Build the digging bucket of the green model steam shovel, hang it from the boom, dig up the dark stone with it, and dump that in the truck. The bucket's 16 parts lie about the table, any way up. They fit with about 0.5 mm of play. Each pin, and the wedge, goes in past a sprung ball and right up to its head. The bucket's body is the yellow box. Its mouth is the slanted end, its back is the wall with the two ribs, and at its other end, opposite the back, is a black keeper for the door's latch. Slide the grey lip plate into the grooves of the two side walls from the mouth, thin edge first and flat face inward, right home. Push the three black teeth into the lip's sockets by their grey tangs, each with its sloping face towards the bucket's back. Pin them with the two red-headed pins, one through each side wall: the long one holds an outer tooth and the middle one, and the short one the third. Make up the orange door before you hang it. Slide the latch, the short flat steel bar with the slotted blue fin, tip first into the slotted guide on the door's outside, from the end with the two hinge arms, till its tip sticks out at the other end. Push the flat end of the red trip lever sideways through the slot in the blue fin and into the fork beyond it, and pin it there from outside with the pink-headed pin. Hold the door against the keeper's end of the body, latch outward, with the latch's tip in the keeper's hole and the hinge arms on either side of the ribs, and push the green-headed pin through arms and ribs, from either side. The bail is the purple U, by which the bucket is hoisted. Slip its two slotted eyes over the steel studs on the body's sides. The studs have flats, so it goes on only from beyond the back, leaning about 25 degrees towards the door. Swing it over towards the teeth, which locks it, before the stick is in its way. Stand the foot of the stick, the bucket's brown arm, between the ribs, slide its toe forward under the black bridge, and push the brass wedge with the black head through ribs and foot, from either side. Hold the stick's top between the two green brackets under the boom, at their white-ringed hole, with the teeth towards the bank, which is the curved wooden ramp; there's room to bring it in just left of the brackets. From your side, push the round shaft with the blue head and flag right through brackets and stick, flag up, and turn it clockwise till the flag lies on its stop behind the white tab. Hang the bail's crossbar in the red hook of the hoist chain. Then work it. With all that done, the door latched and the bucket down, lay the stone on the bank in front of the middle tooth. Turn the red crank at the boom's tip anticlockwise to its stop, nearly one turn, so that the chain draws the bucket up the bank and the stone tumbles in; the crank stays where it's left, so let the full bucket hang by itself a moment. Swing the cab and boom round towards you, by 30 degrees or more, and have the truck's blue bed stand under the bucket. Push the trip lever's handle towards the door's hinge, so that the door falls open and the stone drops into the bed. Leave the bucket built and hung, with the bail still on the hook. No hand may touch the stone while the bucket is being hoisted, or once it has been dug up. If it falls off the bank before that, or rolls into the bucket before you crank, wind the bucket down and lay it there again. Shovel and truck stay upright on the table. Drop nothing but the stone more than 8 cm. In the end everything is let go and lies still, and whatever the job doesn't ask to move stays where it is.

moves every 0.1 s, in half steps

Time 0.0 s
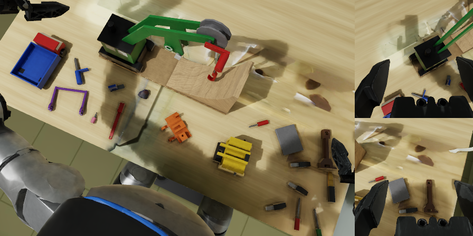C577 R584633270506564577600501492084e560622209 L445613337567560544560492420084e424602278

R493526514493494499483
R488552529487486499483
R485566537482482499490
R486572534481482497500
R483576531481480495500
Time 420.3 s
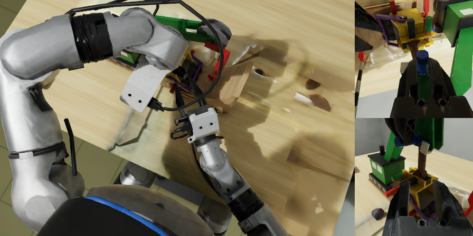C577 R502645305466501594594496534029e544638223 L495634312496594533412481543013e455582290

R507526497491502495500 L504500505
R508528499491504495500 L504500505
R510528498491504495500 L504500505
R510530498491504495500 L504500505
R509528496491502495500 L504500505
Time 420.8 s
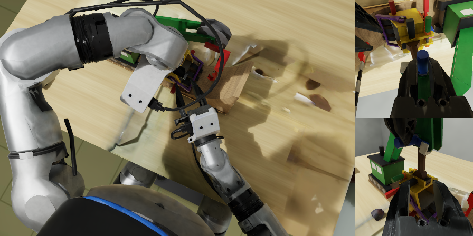C577 R503645305467500594594496533029e544638223 L495634312496594533412481543013e455582290

R509530496489502494500 L504500505
R507528497489502494500 L504500505
R507528497490502496500 L504500505
R507528497491504495500 L504500505
R507528497491504495500 L504500505
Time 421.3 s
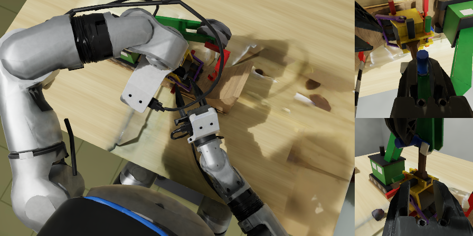C577 R502645305466500594594496534029e544638223 L495634312496594533412481543013e455582290

R510530498489504494500 L504500505
R509530496489502494500 L504500505
R509530496489502494500 L504500505
R507526497491502495500 L504500505
R507526497491504495500 L504500505
R508528499491504495500 L504500505
R509528496491502495500 L504500505
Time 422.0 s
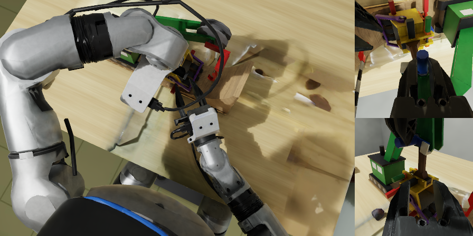C577 R502645305466501594594496534029e544638223 L495634312496594533412481543013e455582290

R510530498491502493500 L504500505
R509528496490502496500 L504500505
R507528497490504496500 L504500505
R507528497490504496500 L504500505
R509528496489504494500 L504500505
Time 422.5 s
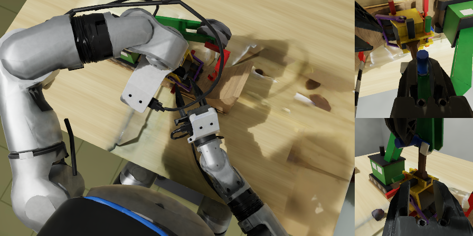C577 R502645305466500594594496534029e544638223 L495634312496594533412481543013e455582290

R509530496489502494500 L504500505
R509530496491502495500 L504500505
R510530498491502495500 L504500505
R510530498491504495500 L504500505
R507530497489504494500 L504500505
